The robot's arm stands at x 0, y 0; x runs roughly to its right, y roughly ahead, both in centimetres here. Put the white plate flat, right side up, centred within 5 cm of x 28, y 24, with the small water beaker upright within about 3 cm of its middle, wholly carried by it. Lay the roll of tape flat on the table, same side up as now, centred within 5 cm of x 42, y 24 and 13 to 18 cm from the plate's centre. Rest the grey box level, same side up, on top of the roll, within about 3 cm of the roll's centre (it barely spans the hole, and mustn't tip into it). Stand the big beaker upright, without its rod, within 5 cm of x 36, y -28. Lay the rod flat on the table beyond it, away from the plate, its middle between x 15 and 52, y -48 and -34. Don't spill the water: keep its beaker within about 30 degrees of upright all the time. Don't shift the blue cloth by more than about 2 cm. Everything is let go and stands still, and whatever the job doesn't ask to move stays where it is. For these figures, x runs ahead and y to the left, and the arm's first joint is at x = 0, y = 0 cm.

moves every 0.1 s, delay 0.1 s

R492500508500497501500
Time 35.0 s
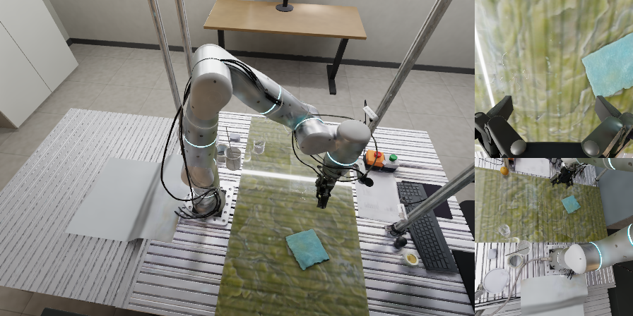C553 R584747376499600501516500599096e479593384

R483500515500493501500
R469501529500488502486
R459502537500485503486
R451503544500482504477
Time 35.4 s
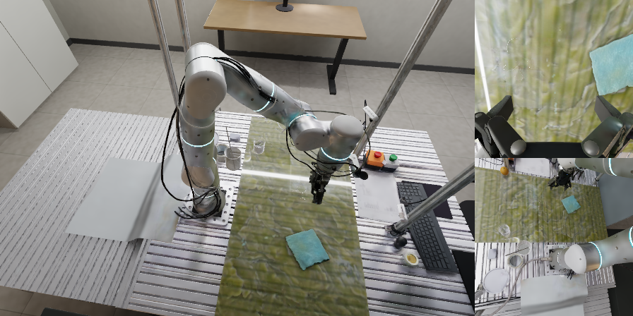C553 R577746383497600500505500600089e474592385

R448502546500481504490
R447502546499481503482
R447502545499481503491
R445503545499480504483
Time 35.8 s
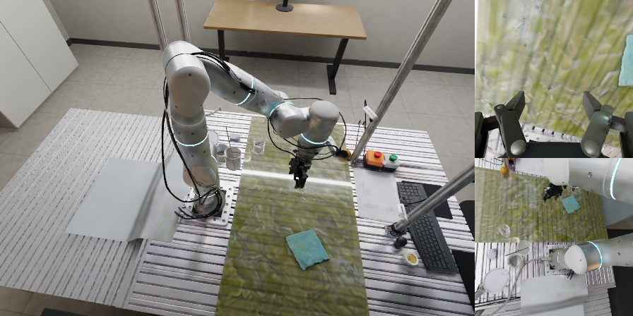C553 R558747400492600499480500598069e461591386

R446502543499481503491
R447501543498481503484
R447501542498480503492
R447501543498480503487
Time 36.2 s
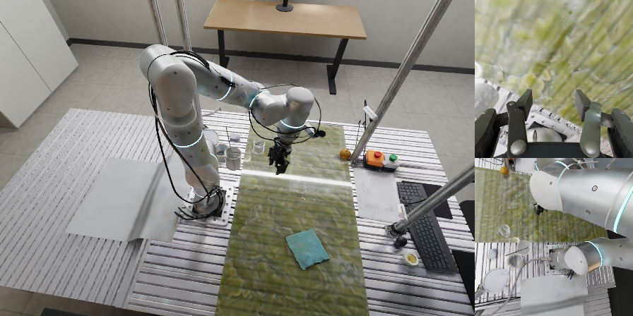C553 R538747418488599495456499590052e450592384

R447501541498481502495
R446501541498481502492
R445500539498481502500
R447503536498481502500
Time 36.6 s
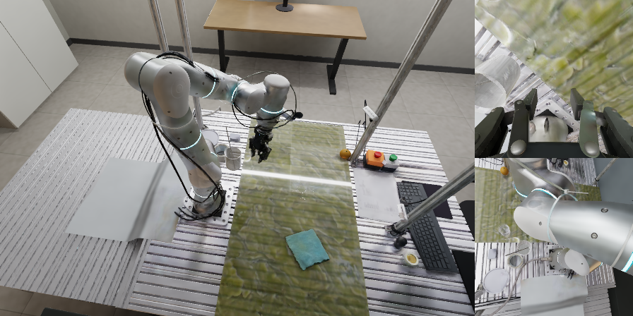C553 R517748434486598489435499576042e444593381

R450505535498482501500
R463512524498488501500
R475518515499492501500
R488514504499496501500
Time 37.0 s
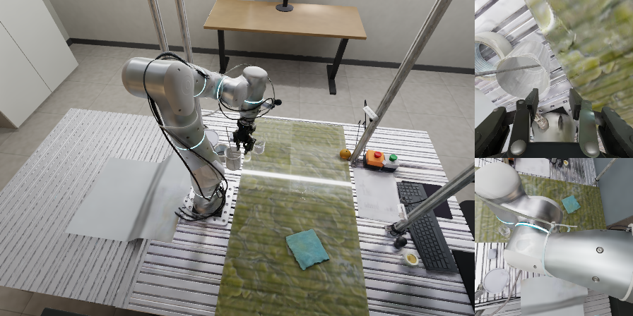C553 R501751446488598485421500562040e446593380

R493507498
R498502499
hold
hold
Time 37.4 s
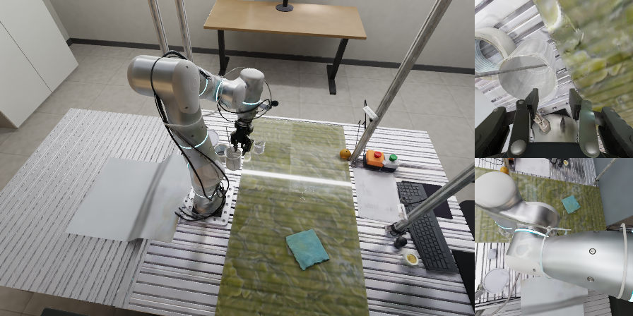C553 R499753447488598484420500560040e450592381

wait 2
R500511500
R500521500
R497527496
R496526494
R496521495
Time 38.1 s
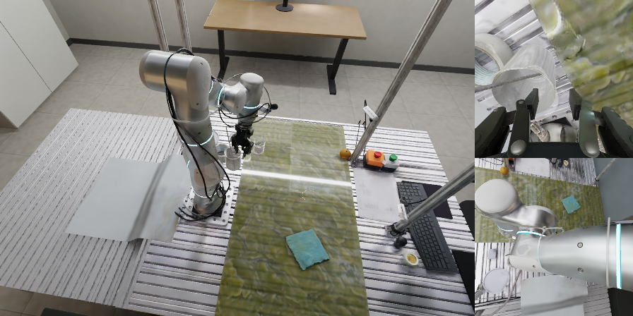C553 R500760448489598485420500560040e457592384

R496518495
R498509496499500501460
R498503496499500501460
R500499499500500500461
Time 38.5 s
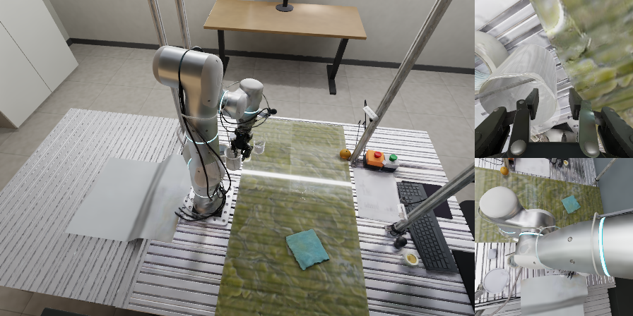C553 R499766447488598484420500560030e464591387

R500497500500501500479
R500498500500501500493
R501498501500500500493
R501499501500500500494
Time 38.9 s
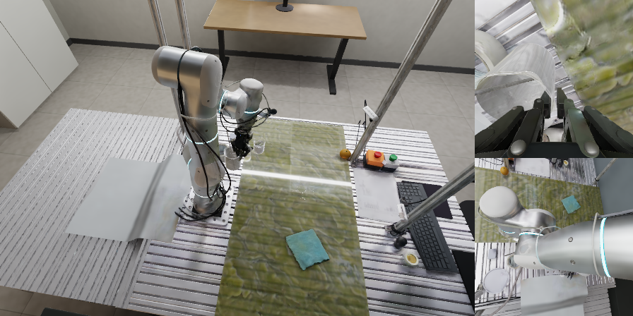C553 R499765446488598483420500560007e463591387

hold
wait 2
R501489499
R502478499
R514468496501504499494
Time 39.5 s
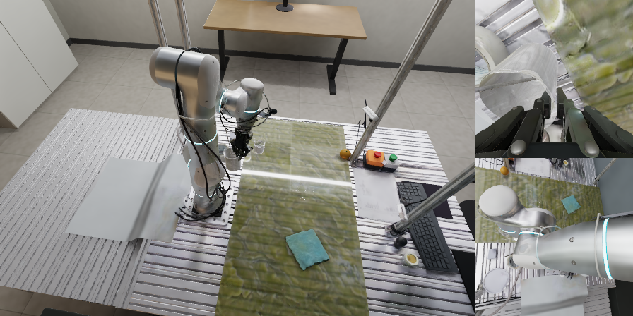C553 R498763445486597482420500560006e460591386

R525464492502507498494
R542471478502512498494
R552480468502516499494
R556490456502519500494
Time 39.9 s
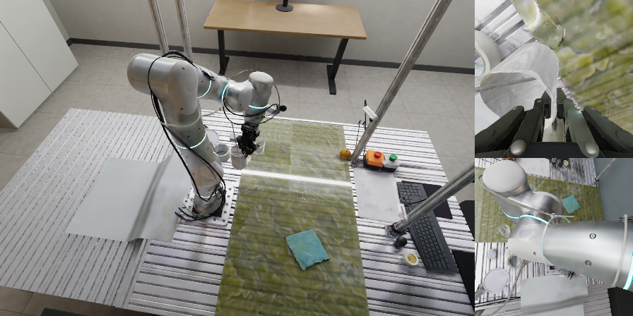C553 R508752438486598484426500567006e449592382

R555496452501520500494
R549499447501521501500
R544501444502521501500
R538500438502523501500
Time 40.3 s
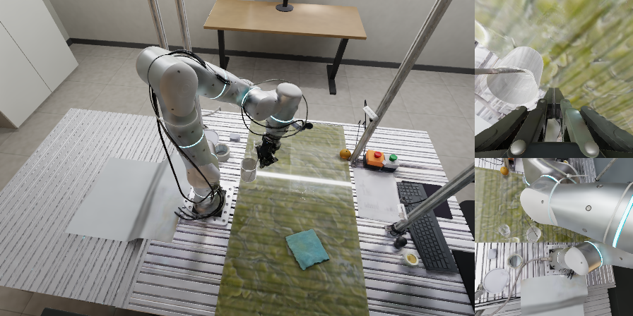C553 R528750419482598490445498583000e451592384

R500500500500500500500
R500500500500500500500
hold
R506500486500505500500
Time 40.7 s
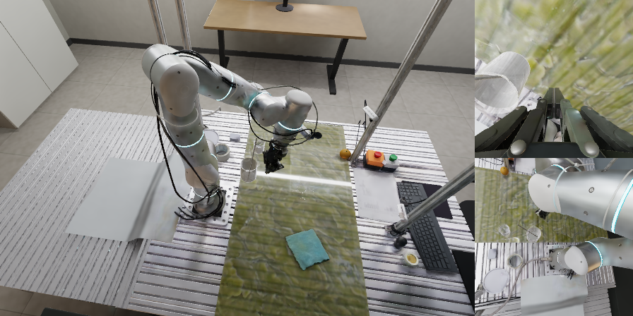C553 R533750412481598493452497588000e452592385

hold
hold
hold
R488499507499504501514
